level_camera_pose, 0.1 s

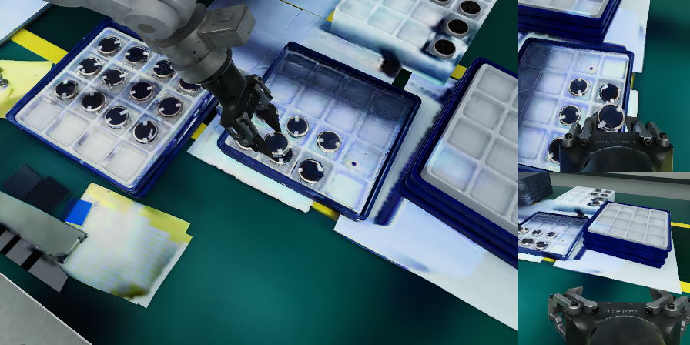R 252 485 -43, 26 60 76, 95 -3 -30, 102. L 25 562 328, 50 85 -17, -32 0 -95, 45. Camera 650, 0 90 44, 100 0 0
R563621239526560576595497470102 L506641332550585483468500405045

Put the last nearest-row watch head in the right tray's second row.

L521641332552585493488499401034
